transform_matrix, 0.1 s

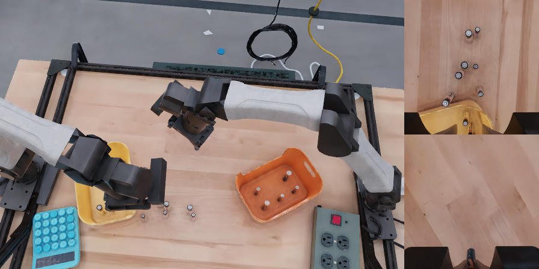R 103 16 77, 16 26 -95, 86 -51 0, 11. L -73 173 109, 2 -32 -95, -100 -5 0, 34. Camera -307 -7 967, 44 1 -90, 7 -100 2
right matrix: 0.484 0.860 0.160 0.103 0.819 -0.510 0.263 0.016 0.308 0.003 -0.952 0.077; gripper: 0.011
left matrix: 0.048 -0.999 0.018 -0.073 -0.945 -0.051 -0.322 0.173 0.323 -0.002 -0.947 0.109; gripper: 0.034

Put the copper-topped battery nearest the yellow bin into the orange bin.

right matrix: 0.557 0.808 0.193 0.087 0.766 -0.589 0.257 -0.022 0.322 0.005 -0.947 0.121; gripper: 0.000
left matrix: -0.036 -0.999 0.020 -0.074 -0.980 0.031 -0.196 0.179 0.196 -0.027 -0.980 0.111
